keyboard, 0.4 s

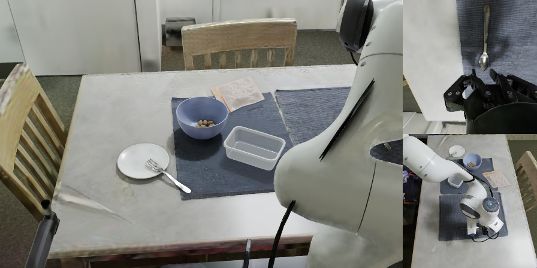R 528 799 1103, 1 100 2, -100 1 -8, 46. Camera 837, 0 64 77, 100 0 0

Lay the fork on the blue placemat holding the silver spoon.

> r4 x1
